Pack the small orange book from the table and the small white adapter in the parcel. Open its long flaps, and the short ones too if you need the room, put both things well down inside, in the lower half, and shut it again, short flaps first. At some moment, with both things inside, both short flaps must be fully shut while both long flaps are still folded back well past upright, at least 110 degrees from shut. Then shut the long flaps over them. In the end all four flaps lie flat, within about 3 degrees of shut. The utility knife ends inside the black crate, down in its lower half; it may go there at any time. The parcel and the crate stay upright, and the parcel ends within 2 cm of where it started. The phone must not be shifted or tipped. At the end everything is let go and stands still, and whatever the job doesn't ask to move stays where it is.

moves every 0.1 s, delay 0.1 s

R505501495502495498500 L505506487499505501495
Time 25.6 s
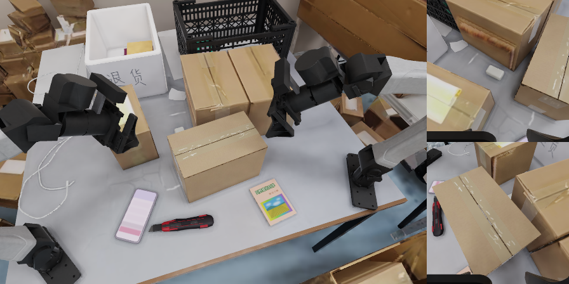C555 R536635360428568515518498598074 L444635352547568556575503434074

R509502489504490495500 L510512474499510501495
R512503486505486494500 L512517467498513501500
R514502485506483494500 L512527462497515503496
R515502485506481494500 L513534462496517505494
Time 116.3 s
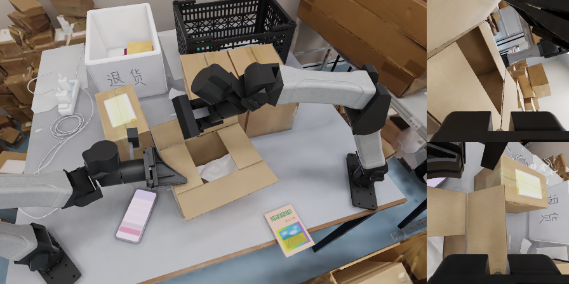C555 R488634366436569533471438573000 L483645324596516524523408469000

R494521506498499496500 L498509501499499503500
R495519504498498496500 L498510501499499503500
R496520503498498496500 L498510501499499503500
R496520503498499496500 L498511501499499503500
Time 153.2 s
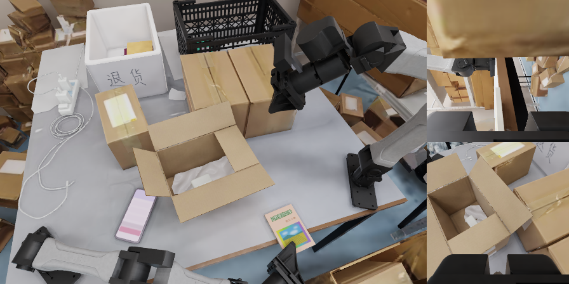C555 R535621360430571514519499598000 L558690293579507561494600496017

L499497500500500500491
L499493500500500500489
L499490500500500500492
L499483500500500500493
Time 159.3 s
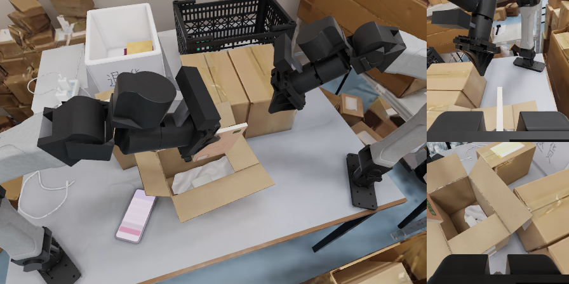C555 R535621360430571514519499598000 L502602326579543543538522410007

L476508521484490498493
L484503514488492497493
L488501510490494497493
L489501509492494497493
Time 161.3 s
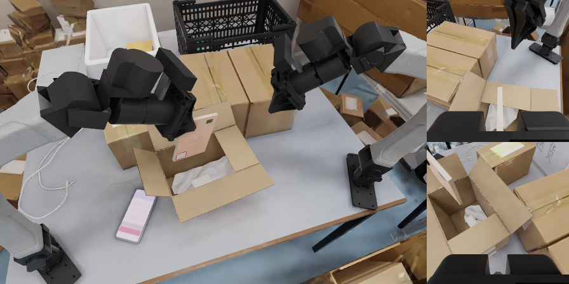C555 R535621360430571514519499598000 L490610340569556546555501416007

L500496499
L500496499
L500497500
L500497500
L500497500
L500497500
L500497500
L500497500
L500497500
L500497500
L500497501
L500497501
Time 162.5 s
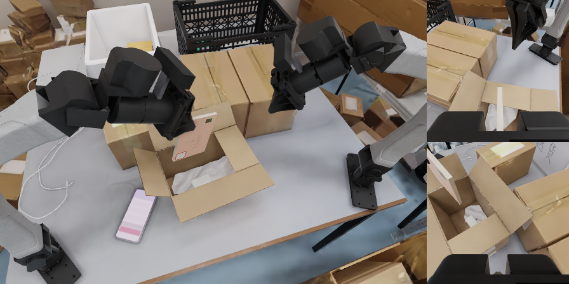C555 R535621360430571514519499598000 L489609339569556545555500416007

L500498500
hold
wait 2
L498515499500500497493
L496530497501500494493
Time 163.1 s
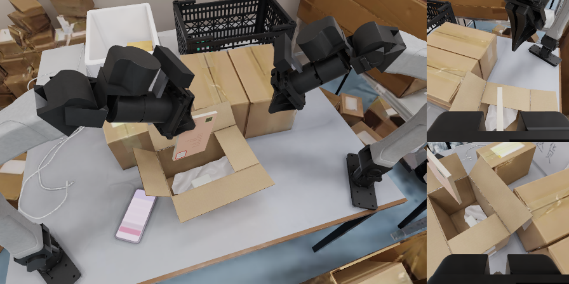C555 R535621360430571514519499598000 L490608340570554546555500416007

L494535496
L493548495496500501493
L498553497494500499493
L497549497493500500493
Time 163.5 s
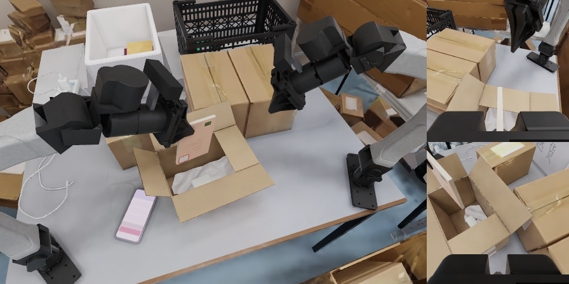C555 R535621360430571514519499598000 L489616339575546547554497416007

L497552496491500501493
L500551496490500500493
L499546495490500501493
L500550495487501503493
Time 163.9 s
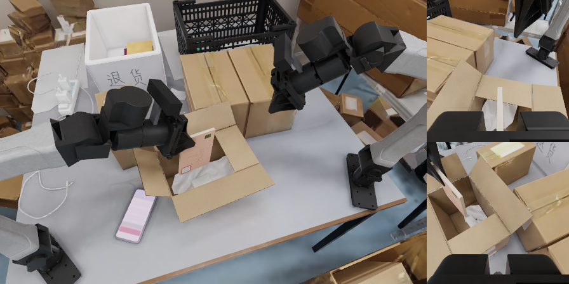C555 R535621360430571514519499598000 L488627339576548544554491416007

L503552497485501503493
L503547497487501503493
L505556497485502506493
L507560496483503508493
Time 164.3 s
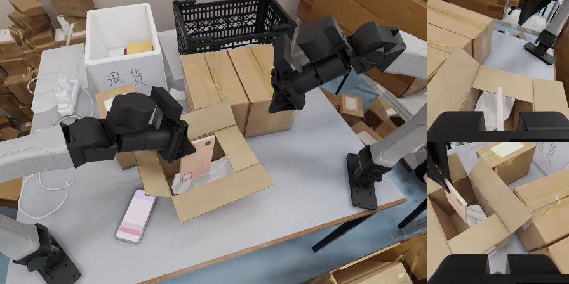C555 R535621360430571514519499598000 L489634339577551539553482417007

L506554497485502507493
L505550497485502507493
L504544496486502507493
L505543497486502507493
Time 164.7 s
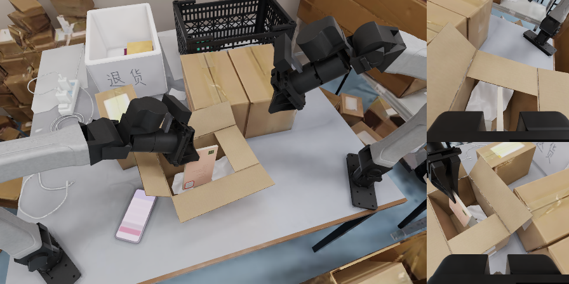C555 R535621360430571514519499598000 L490643339575558532553476418007

L505536497489502506493
L506527498490502504493
L506520499492502503493
L507520500492501503493
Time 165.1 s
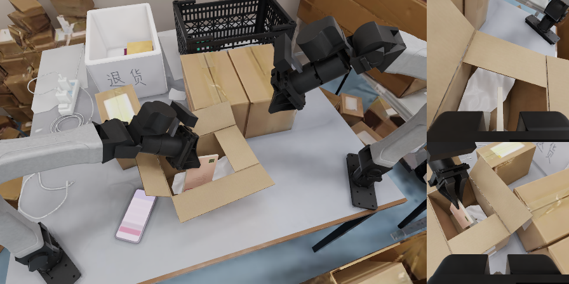C555 R535621360430571514519499598000 L491651339573564524552471420007

L506523500492501504493
L505525500491501505493
L505525500491501505493
L504521500493500503493
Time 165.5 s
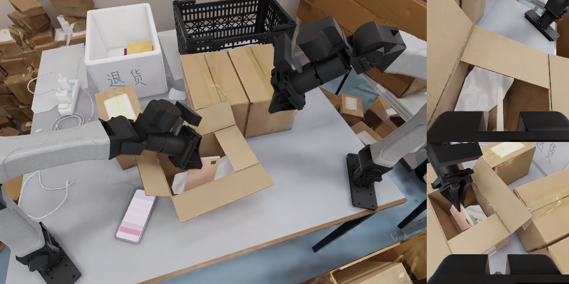C555 R535621360430571514519499598000 L492653339572566520552468420007

L504518499495500502493
L503516499496500502493
L502516500496500503493
L502516500496500503493
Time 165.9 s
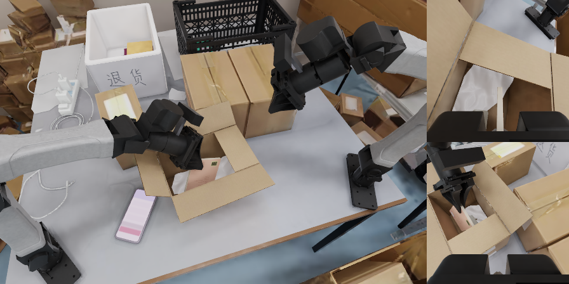C555 R535621360430571514519499598000 L492654339572567518551467421007

L502516500496500503493
L501514500497499502493
L500508499
L500504499
